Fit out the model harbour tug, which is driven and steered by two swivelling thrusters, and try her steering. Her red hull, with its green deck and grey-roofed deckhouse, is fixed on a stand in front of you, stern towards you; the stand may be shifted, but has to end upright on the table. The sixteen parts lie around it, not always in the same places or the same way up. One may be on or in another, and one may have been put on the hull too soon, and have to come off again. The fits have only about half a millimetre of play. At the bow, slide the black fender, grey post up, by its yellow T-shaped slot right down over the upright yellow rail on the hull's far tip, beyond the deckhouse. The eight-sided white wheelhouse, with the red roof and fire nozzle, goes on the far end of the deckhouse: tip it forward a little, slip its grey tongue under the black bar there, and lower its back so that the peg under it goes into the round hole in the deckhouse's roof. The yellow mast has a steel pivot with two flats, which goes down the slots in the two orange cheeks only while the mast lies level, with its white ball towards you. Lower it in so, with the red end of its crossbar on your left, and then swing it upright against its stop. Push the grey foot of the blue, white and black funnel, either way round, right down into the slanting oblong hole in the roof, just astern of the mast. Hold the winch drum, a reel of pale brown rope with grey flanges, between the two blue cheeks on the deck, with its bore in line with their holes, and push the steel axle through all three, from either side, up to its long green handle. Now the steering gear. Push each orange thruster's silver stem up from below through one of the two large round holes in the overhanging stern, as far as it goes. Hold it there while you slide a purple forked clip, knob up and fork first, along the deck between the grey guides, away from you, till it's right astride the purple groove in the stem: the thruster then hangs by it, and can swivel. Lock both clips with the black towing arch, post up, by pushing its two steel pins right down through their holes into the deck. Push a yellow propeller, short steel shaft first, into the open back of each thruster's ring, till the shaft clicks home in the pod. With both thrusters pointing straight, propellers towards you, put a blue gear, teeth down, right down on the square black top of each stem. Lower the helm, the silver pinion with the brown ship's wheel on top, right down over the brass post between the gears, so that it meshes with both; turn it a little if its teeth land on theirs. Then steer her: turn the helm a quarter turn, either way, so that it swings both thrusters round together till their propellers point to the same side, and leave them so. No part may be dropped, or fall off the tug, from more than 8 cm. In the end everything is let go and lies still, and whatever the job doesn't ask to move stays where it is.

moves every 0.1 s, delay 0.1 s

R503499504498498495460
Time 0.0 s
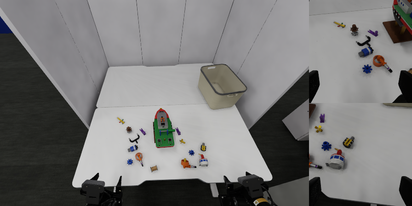C550 R596681289494556582600498509100 L445668290506545589600499493100

R507499508497495491460
R513499517494489480474
R518497525492484471494
R519497532490479464500
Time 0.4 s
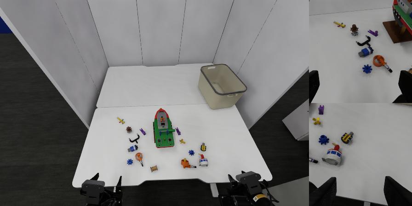C550 R597682291494561579599491514061 L445668290506545589600499493100

R519496536490476462500
R515497539490473462500
R510498541491471464500
R505501542492470464500
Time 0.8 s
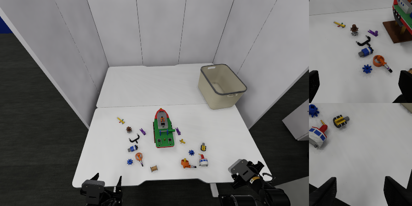C550 R602682303501574568577456547060 L445668290506545589600499493100

R502503543492470466500
R497506542492468467500
R493508542491466468500
R489511540491464469500
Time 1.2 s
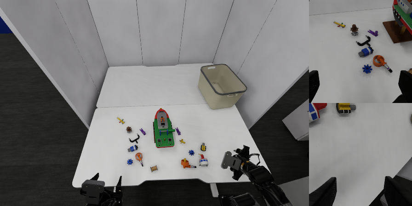C550 R603684314507579561543443570060 L445668290506545589600499493100

R486514540491463470500
R482517538491462471500
R479520536491461473500
R476523533491461474500
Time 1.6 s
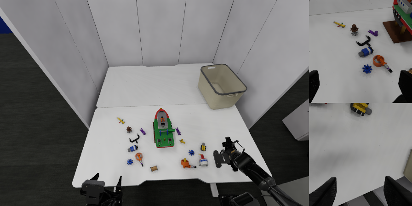C550 R598689326511584554493447584060 L445668290506545589600499493100

R473526531490460475500
R471529528490460476500
R469532526490459477500
R469534521490460478500
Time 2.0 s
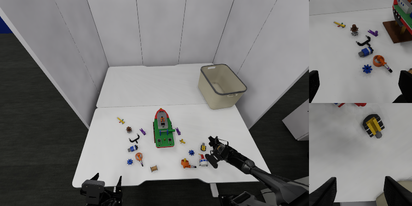C550 R588701336514588546440470574060 L445668290506545589600499493100

R468535517490460480500
R474528512492468484500
R480521509494475489500
R488511506497486494500
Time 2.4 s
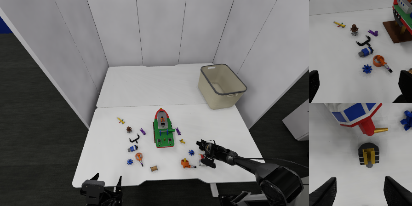C550 R579712340514590541412493546060 L445668290506545589600499493100

R493505505499492497500
R496501504500496498500
R497500504
R497500504
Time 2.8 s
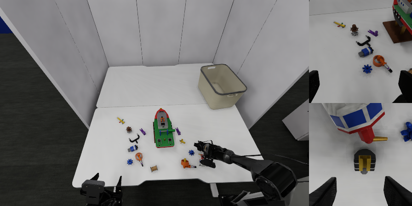C550 R577715340514590540408497539060 L445668290506545589600499493100

R497499503
R498499502
hold
hold
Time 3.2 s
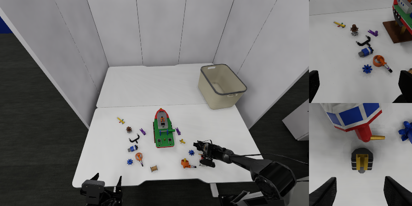C550 R576714341514590541407497538060 L445668290506545589600499493100

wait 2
R501506503
R502511505501500500500
R503517507
R503520507
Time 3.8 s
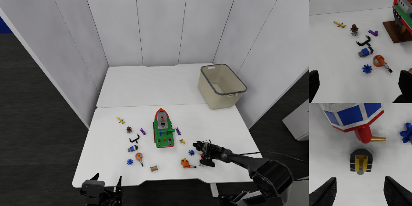C550 R576716342514590542406498535060 L445668290506545589600499493100

R505521505
R505516501
R505513500
R505512499
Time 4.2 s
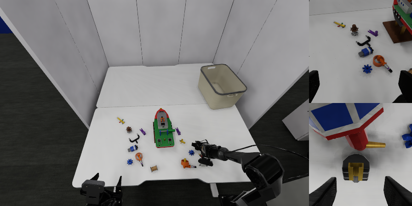C550 R576721345513590543406497534060 L445668290506545589600499493100

R505512499
R505512499
R505509498
R506509498
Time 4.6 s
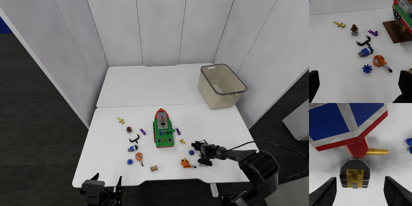C550 R576724346513590543406497534060 L445668290506545589600499493100

R506510498
R505508497
R505506496
R505504496
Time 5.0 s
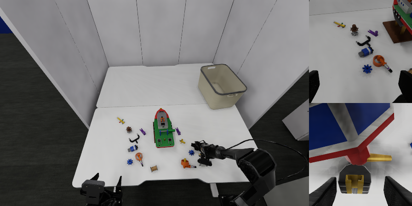C550 R576726346513590543406497534060 L445668290506545589600499493100

R505503495
R505503495
R505503495
R504502497
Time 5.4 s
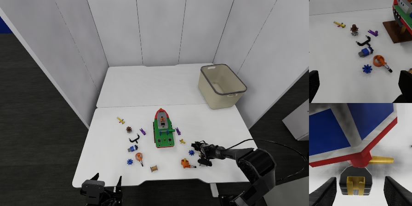C550 R576727346513590542406497535060 L445668290506545589600499493100

R502501498
hold
hold
hold
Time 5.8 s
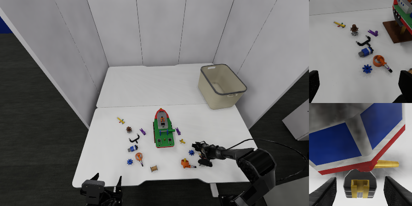C550 R577727345513590542407497536060 L445668290506545589600499493100

hold
hold
R500500500501500500460
R500500500501500500460
R499499501501500500460
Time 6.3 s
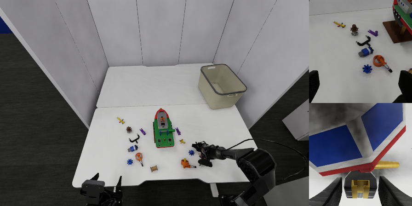C550 R577727345513590542407497537046 L445668290506545589600499493100

R499499501500499500467
R499499501500499500467
R500499501500500500467
R499500500
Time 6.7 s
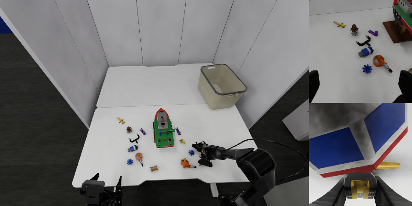C550 R577727345513590542407497536034 L445668290506545589600499493100

R499500500
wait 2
R500493501 L507497504497503497460
R501486502 L514493508495506493460
R494473500502497499490 L531487519488511486460
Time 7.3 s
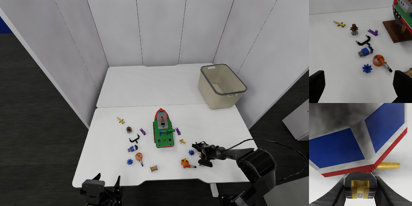C550 R577727345513590541407497537034 L446668291507547588600499492076

R487463499503494498490 L546480528483515479463
R467460492506486497490 L559479536479515475476
R450462486508479496490 L565481539476514473491
R436465477511474497490 L570489541474511475500
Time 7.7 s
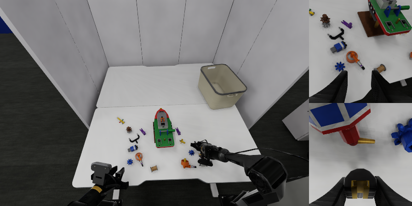C550 R570717343510588546404496527034 L459666300531561573595476480030

R431465471513471498490 L574495541473509476500
R432465464515470500490 L575505540471505479500
R435466459515471501490 L576512538471503481500
R441467454515472502490 L576522533471501484500
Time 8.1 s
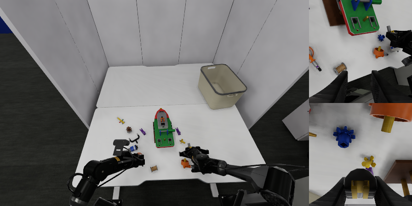C550 R547706332492581558400495493034 L482669314553571547584448483030

R445467452515473504490 L575528529471499486500
R460473460512479504490 L571536522472498489500
R473478470509484504490 L567538518474497491500
R488487485506492502490 L552532512480496494500
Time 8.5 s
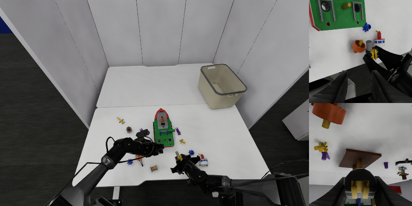C550 R531698317472573562406494465034 L503681321561575524577437501030

R496492495504497501490 L539525508485496496500
R501496500503500500490 L523512504492497497500
R502497501 L514503502497499498500
R502497501 L508498501
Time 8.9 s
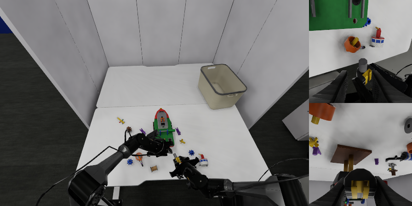C550 R528695313466571562409493459034 L516692324563576511575436517030

R502497502 L506497501
R501497502 L505498501
R501498501 L505498501
L504498501
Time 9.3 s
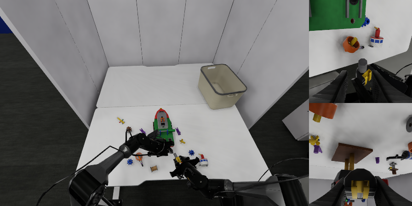C550 R528695313467570564409494459034 L517692324564576511574435517030

L502499500
hold
hold
hold
